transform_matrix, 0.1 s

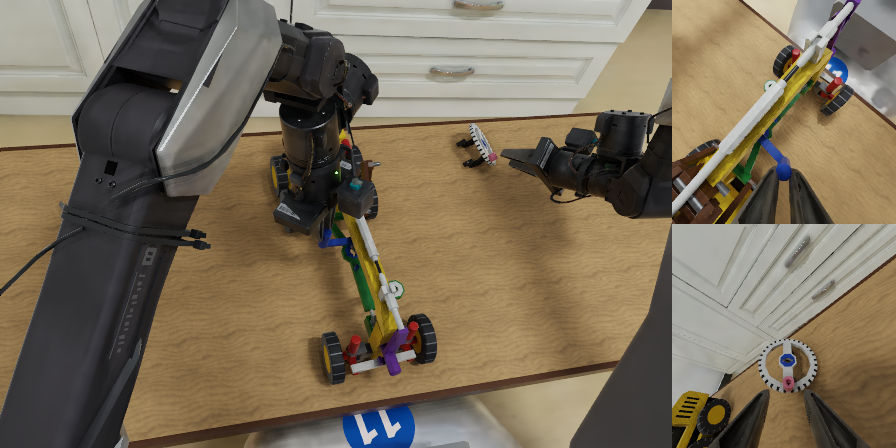R 485 -300 353, 74 45 -50, -5 -71 -70, 32. L 331 60 431, -7 -15 -99, -71 70 -6, 11. Camera -39 181 992, 54 -20 -81, -19 -97 12
right matrix: 0.673 -0.051 0.738 0.485 -0.546 -0.707 0.449 -0.300 0.499 -0.705 -0.504 0.353; gripper: 0.032
left matrix: -0.698 -0.712 -0.072 0.331 -0.698 0.700 -0.152 0.060 0.158 -0.056 -0.986 0.431; gripper: 0.011

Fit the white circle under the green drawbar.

right matrix: 0.671 -0.046 0.740 0.485 -0.545 -0.708 0.449 -0.302 0.504 -0.704 -0.500 0.352
left matrix: -0.698 -0.712 -0.072 0.332 -0.698 0.700 -0.152 0.060 0.158 -0.056 -0.986 0.431; gripper: 0.000
